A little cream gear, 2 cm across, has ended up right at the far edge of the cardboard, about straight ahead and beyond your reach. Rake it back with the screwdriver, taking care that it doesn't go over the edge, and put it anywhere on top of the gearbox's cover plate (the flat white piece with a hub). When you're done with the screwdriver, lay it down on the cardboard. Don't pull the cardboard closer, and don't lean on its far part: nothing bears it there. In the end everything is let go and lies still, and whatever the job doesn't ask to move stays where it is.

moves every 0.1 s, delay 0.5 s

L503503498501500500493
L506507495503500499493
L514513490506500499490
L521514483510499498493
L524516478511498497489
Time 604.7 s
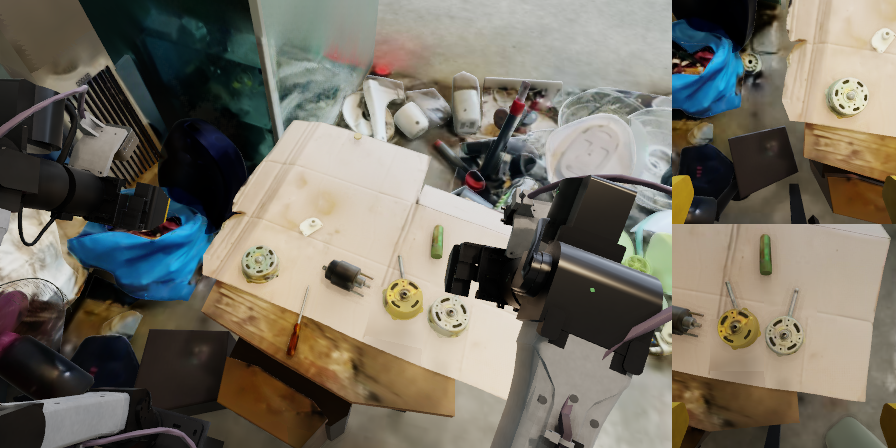C558 R556625306511588547597500478094 L424624337513587547597498477094

L523519477511496497492
L521520479510495497500
L520522480510494497493
L519523481510493497493
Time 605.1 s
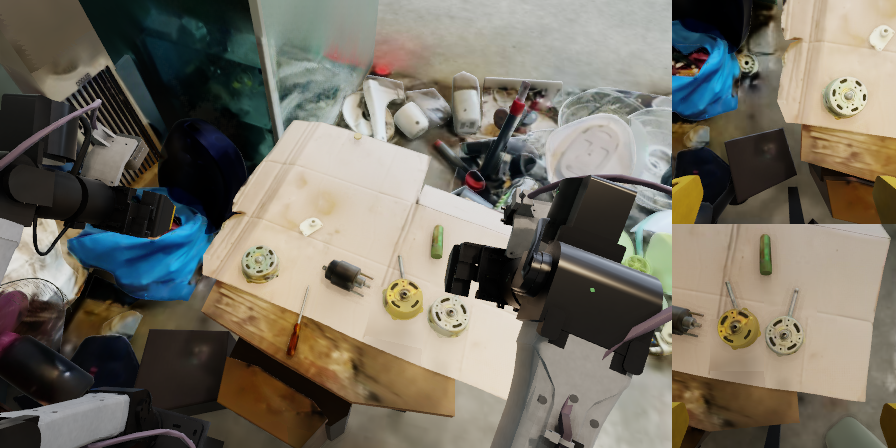C558 R556625306511588547597500478094 L429629336515585550597498475082

L518524481510493497500
L509514488508492498500
L508514490509491497493
L513515489511491497493
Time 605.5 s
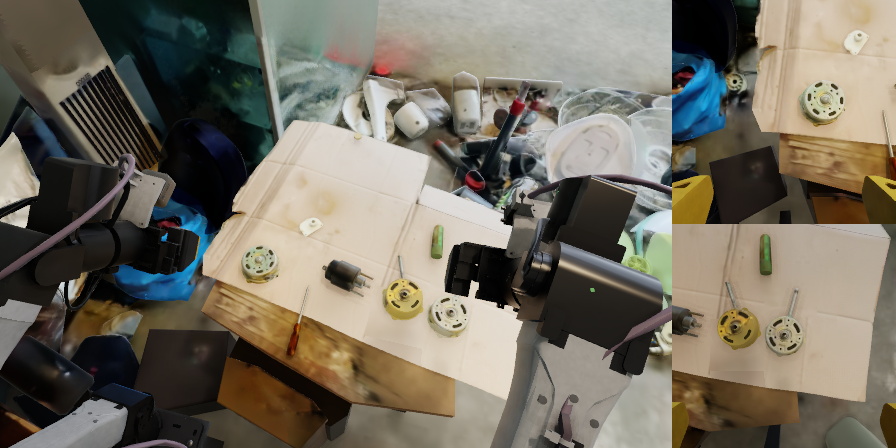C558 R556625306511588547597500478094 L437636329519579558596498472072

L517522484512492497500
L508513491510491497500
L506512493511489496492
L511512492513490495492
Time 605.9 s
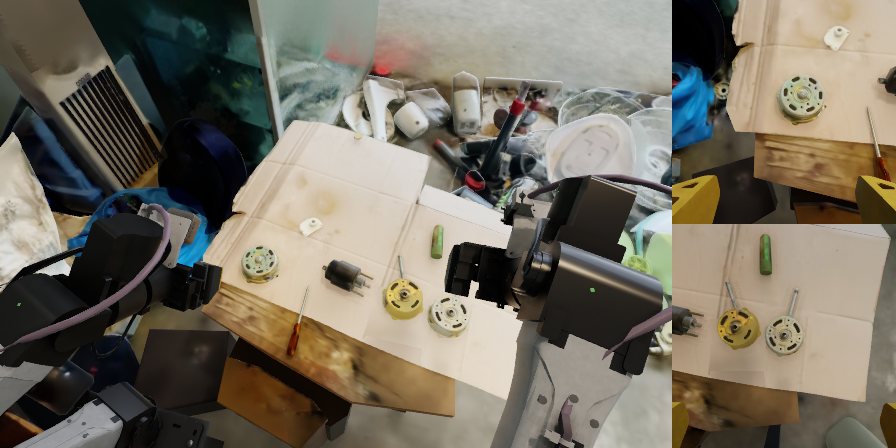C558 R556625306511588547597500478094 L446645322521572566596498472064

L517519487513491495500
L508510493511490495500
L509510494512490495494
L514512492513491494494
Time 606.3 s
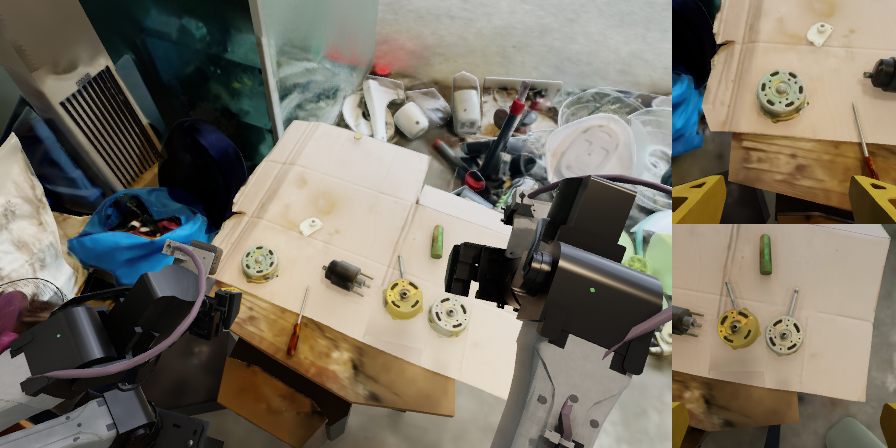C558 R556625306511588547597500478094 L453653316521567571596500471057

L519519487514493494500
L511512493511492494500
L511511494512492493500
L515513492512493492500
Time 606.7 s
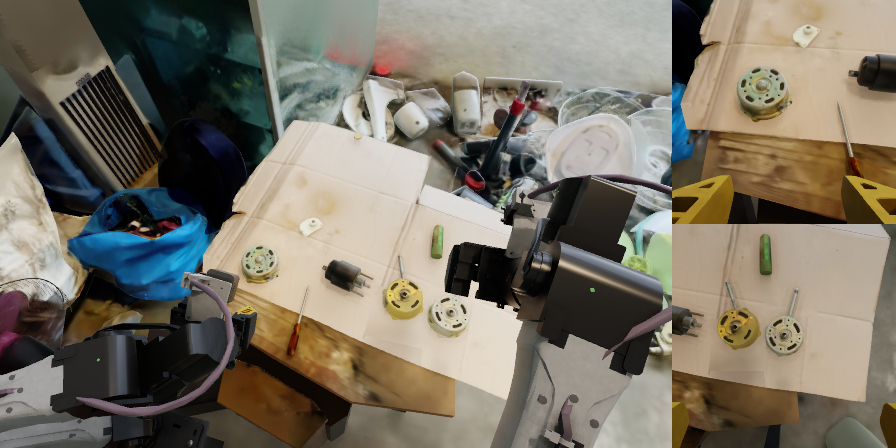C558 R556625306511588547597500478094 L460659310522559577596500473050

L517516490512495493500
L516521492511495494500
L516520494510495492500
L512515496509496494500
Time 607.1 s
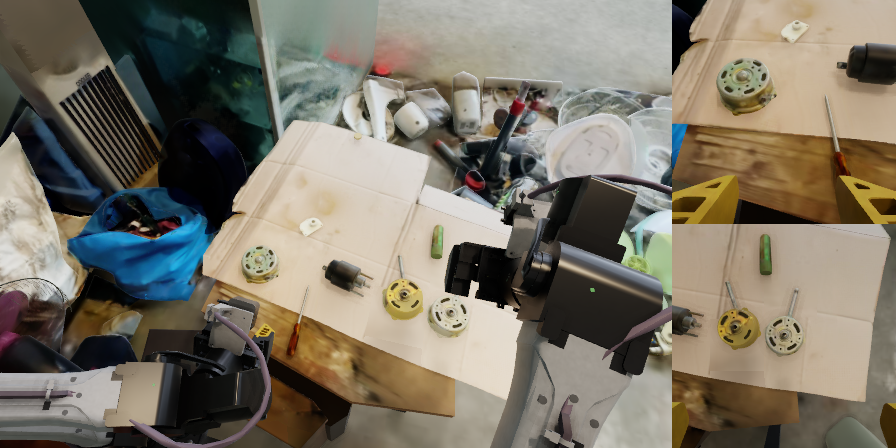C558 R556625306511588547597500478094 L466668305521552583597502475048

L509514498507497495500
L509511499506498495500
L507512500505499497500
L504508500504499498500
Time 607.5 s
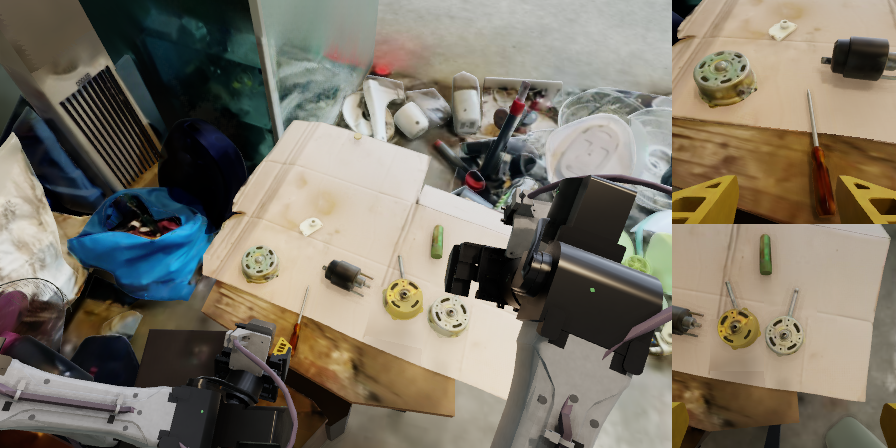C558 R556625306511588547597500478094 L473677301520545587597502477048

L503506500504499499500
L503505500504499499500
L504505500504500498500
L505503500504500498500
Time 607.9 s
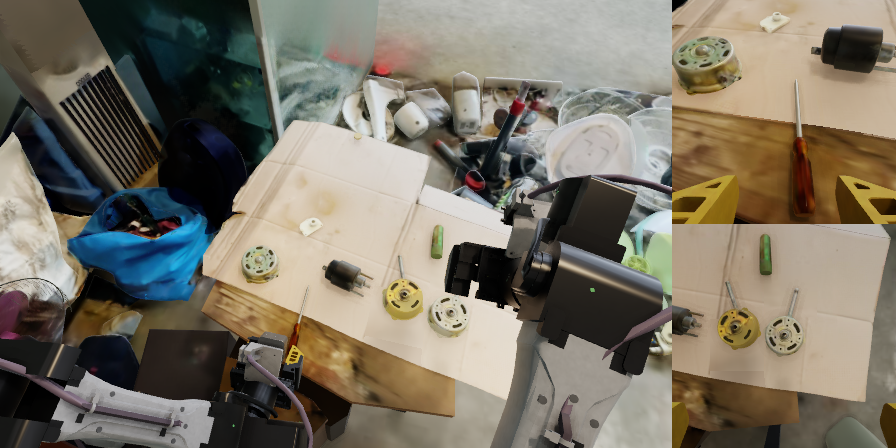C558 R556625306511588547597500478094 L477684301519542589598499479048

L503502500504500499500
L502502500504500500500
L504502500503500499500
L503500500503500499500
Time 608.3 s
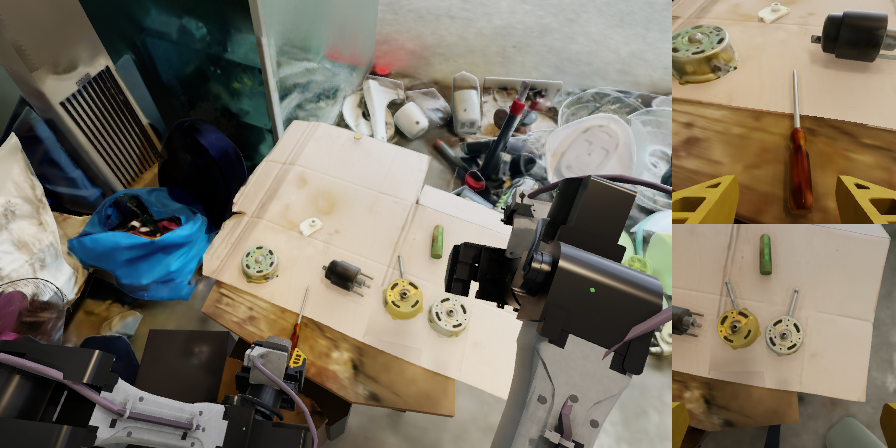C558 R556625306511588547597500478094 L477687301519542589598500480048

L502498500503500499500
L502496500503500498500
L502496500503500498500
L502496500503500499500
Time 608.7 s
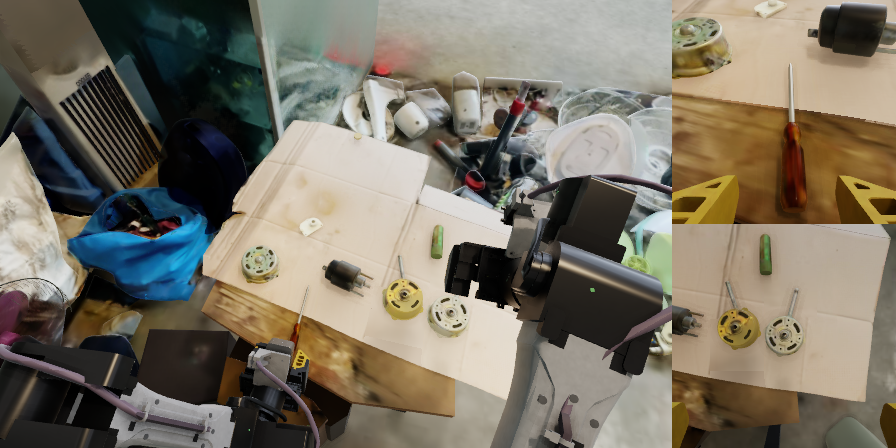C558 R556625306511588547597500478094 L478690301519541589598500480048

L501496500503500499500
L501496500503500499500
L501496500503500499500
L501496500503500499500
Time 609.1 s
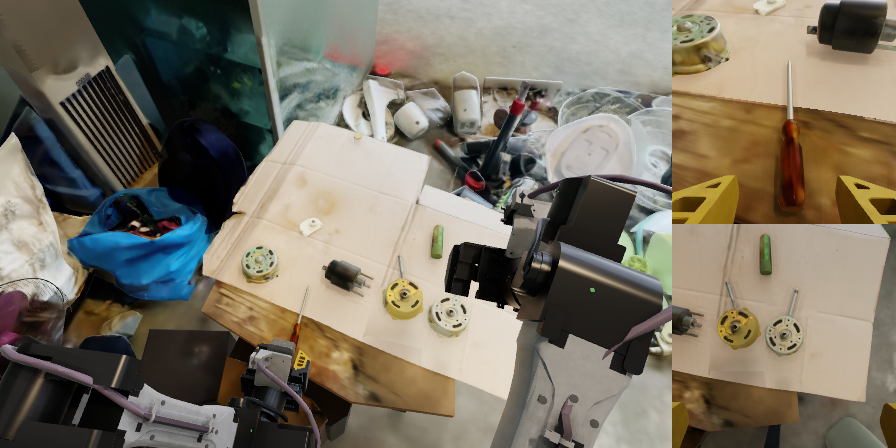C558 R556625306511588547597500478094 L479690301519541589598499480048

L501496500503500499500
L501497500503500499500
L501497500
L501498500
L501498500
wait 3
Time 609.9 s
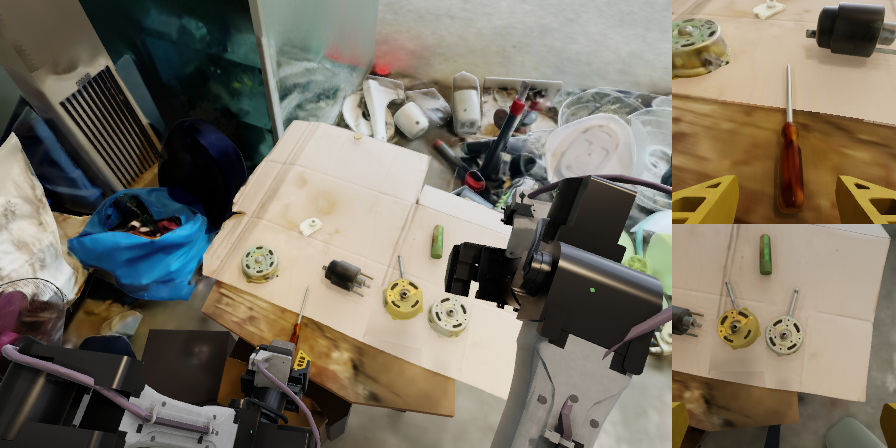C558 R556625306511588547597500478094 L479690301519540590598500480048

hold
L502501501
L502503502
L501508505
L498512508
L496515510501500505500
L494515511501500506500
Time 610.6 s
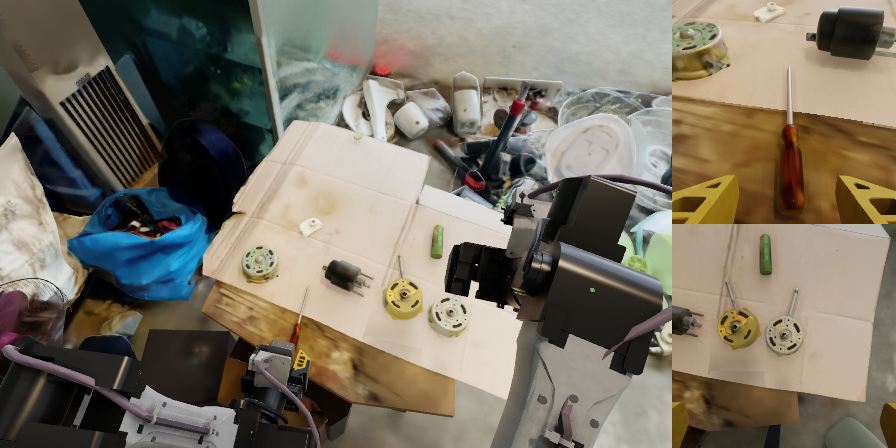C558 R556625306511588547597500478094 L479690301519539590598499480048

L495513510500500506500
L494511509500500507500
L495511508500500506500
L496512508499500505500
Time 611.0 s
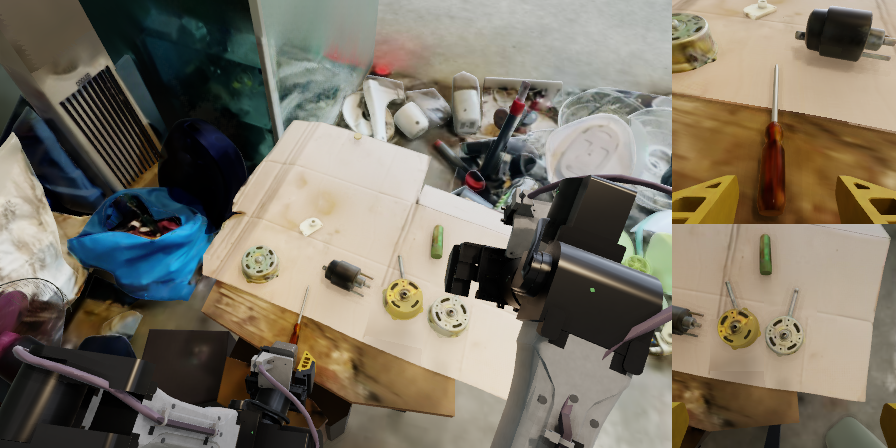C558 R556625306511588547597500478094 L481692301522538590598493479048

L496511507499500506500
L495510506499500506500
L496510506499500505500
L496508505498500504500
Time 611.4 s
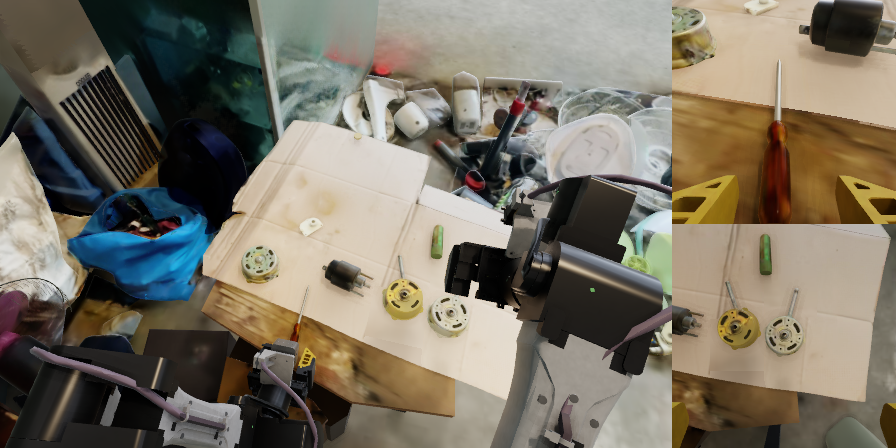C558 R556625306511588547597500478094 L481695303522537590598494479048

L496506504498500504500
L497505503498500503500
L497505503498500503500
L497505503498500503500
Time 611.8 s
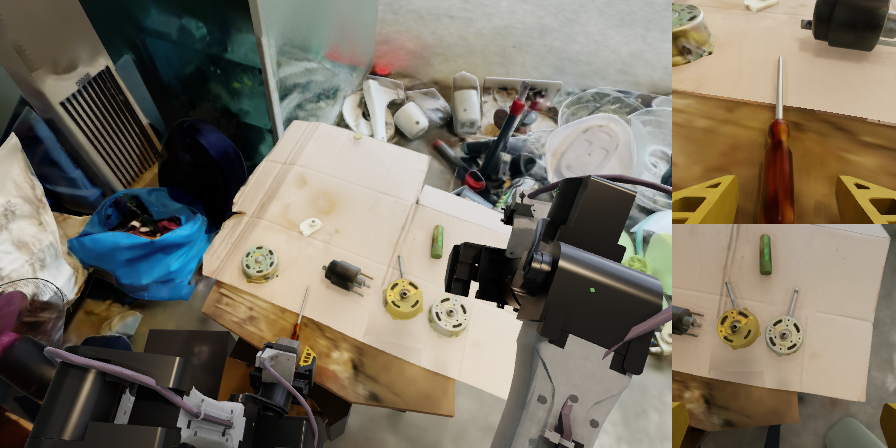C558 R556625306511588547597500478094 L481697304521536591598496479048

L497505503498500503500
L497505503498500503500
L496505503498500503500
L496505503498500503500
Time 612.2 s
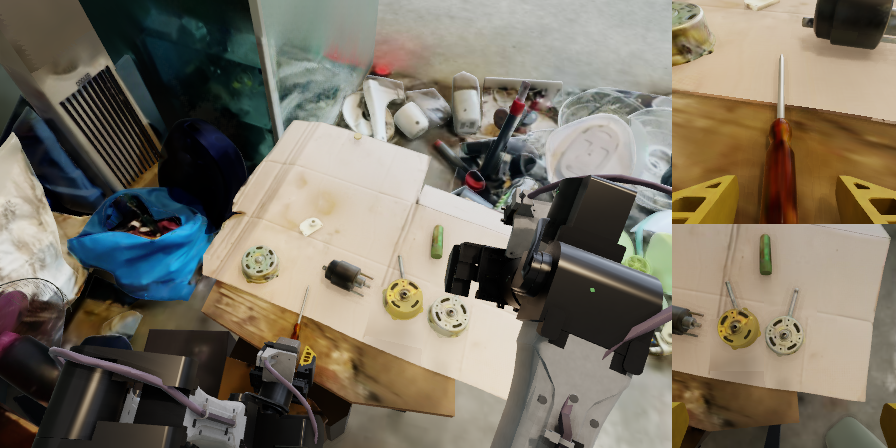C558 R556625306511588547597500478094 L481697305521536591598497479048

L496505503498500503500
L497505503498500503500
L497504503498500503500
L497504503498500503500
L497505503498500502500
L497505503498500502500
L497505503498500503500
L496505503498500503500
L496505503498500503500
L496505503498500503500
L497504503498500503500
L497504503498500503500
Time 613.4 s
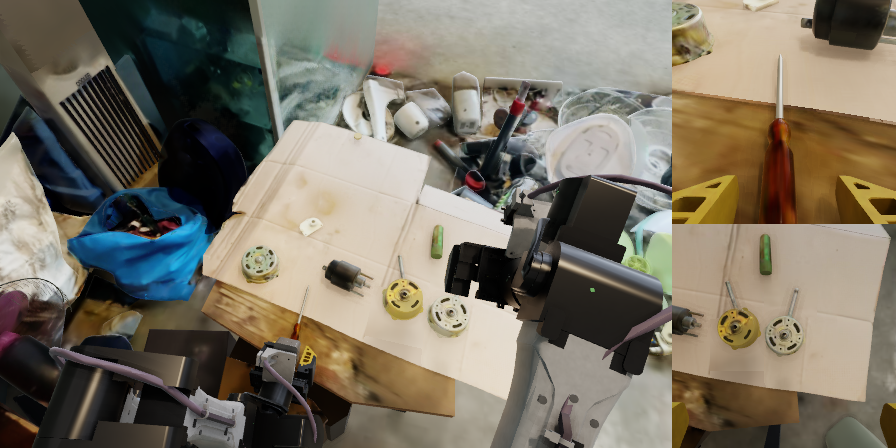C558 R556625306511588547597500478094 L481697305521536591598497478048

L498504502498500503500
L498503501
L498503502
L499503502
L499503501
L499503501
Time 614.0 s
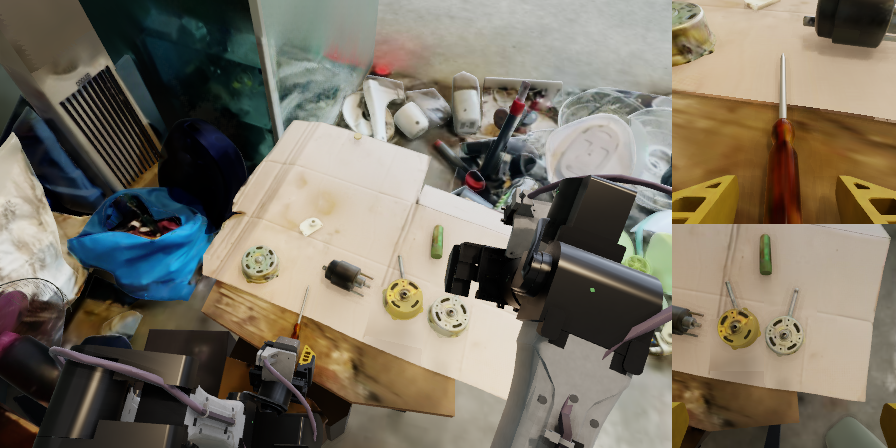C558 R556625306511588547597500478094 L481698305521536591598498478048

L499502501
L499503501498500501495
L499503501498500501495
L499502501498500501492
L499502501498500501492
L499502501499500501492
L499502502499500501492
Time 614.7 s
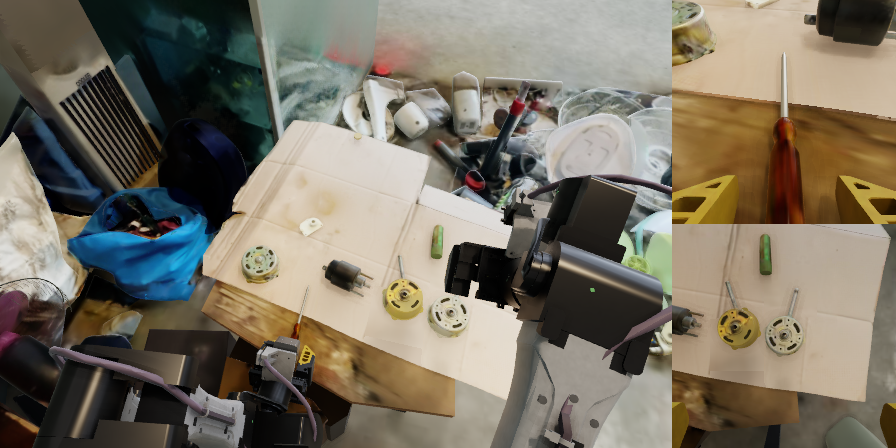C558 R556625306511588547597500478094 L480698305521537591598498478045

L499502502499500501492
L499502502499500501492
L498502502499500502492
L498503501499500502492
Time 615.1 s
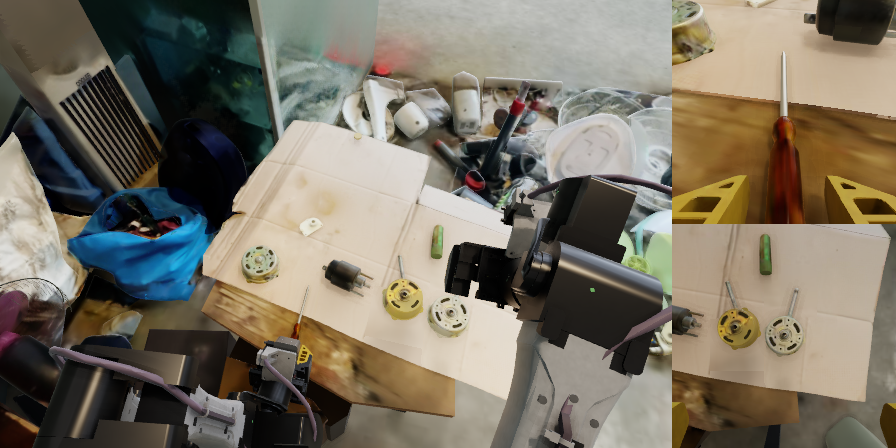C558 R556625306511588547597500478094 L480698305521537591598498478034

L498503502499499502492
L498503502499499502492
L498503502499499502493
L498502501499500501495
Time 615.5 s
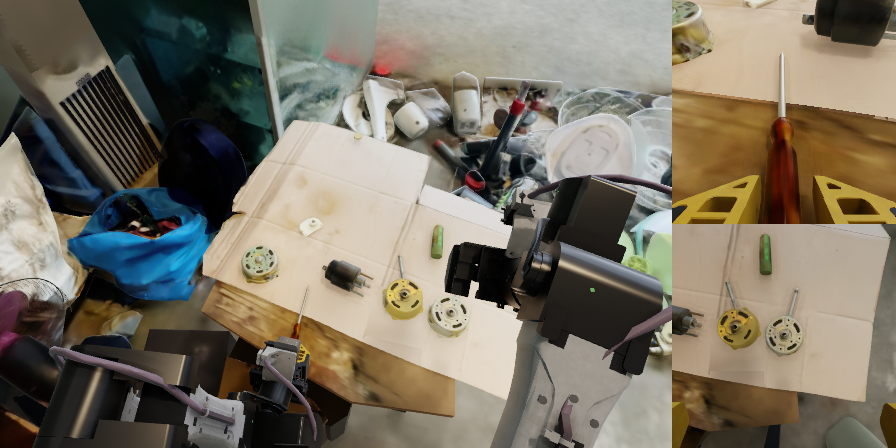C558 R556625306511588547597500478094 L481698305521537590598498478023

L499502501499500501506
L498500502
L497497502
L497490502
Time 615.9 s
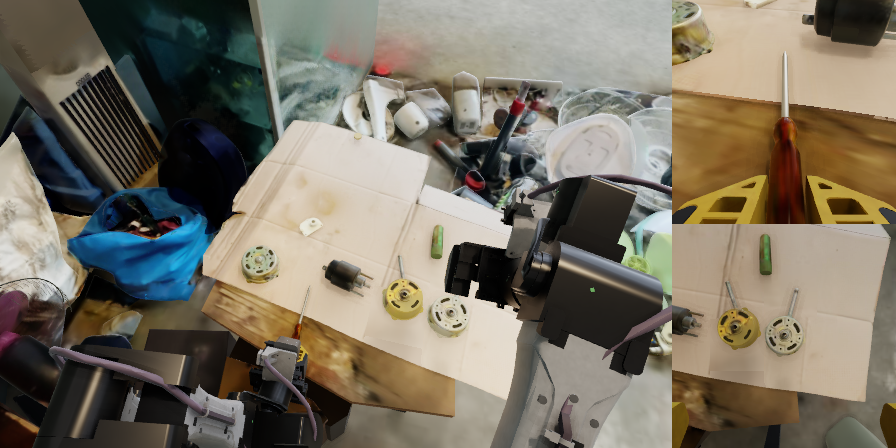C558 R556625306511588547597500478094 L481698305521537591598498478017

L497482502
L500470505
L502462508499499497500
L504457512
L506454515
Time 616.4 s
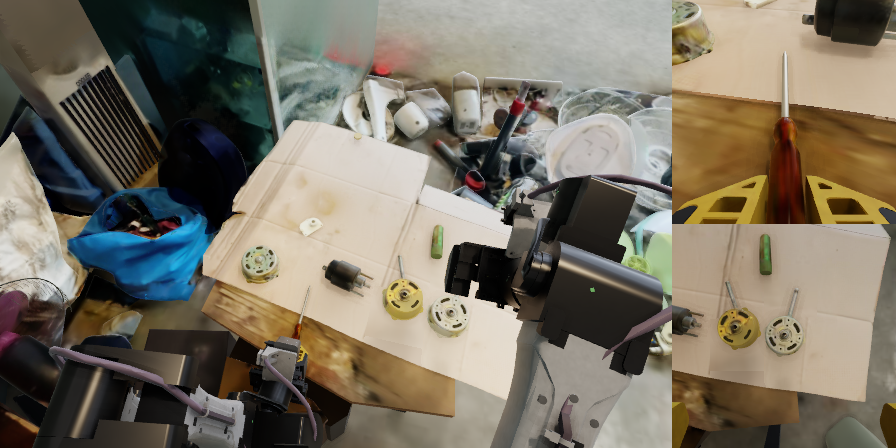C558 R556625306511588547597500478094 L480698305520537590598500478017

L510460513499501497500
L511461518499502498500
L510462524499503499500
L510464525500504499500
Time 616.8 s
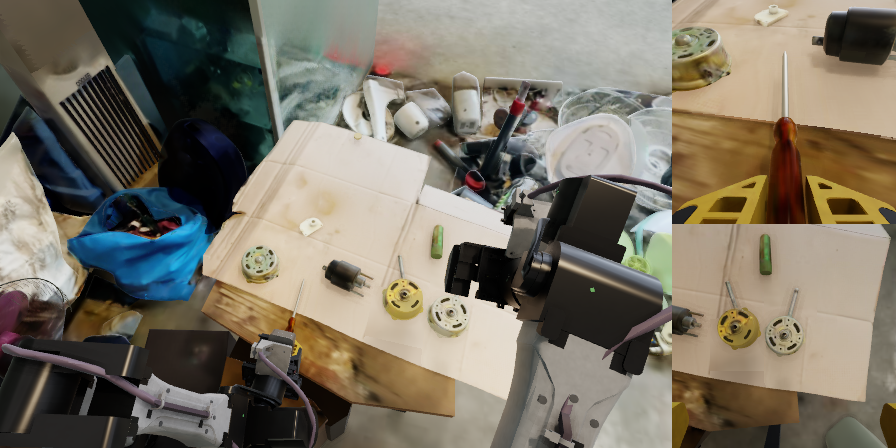C558 R556625306511588547597500478094 L477689307518538591598502479017

L513466529500507499500
L513470533500509501500
L512473533500509502500
L514479535500511502500
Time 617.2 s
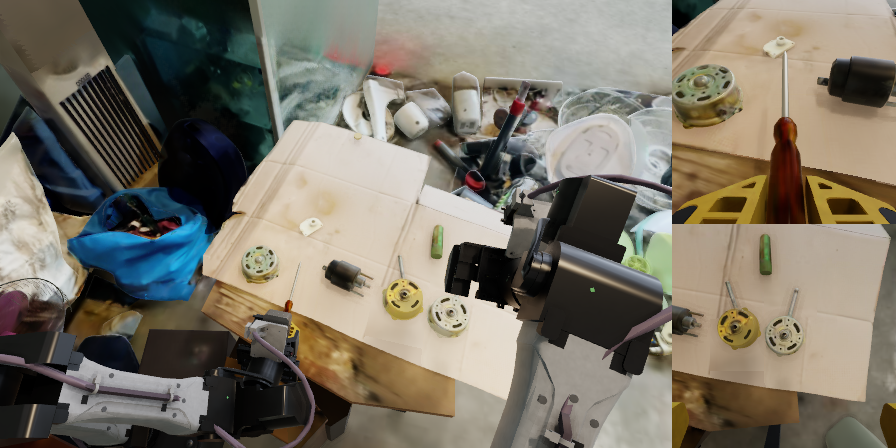C558 R556625306511588547597500478094 L477680312518538591598500481017

L517482538500513501500
L518484542501514501500
L518489527500513502500
R500501502500500500495 L518492527500514502500
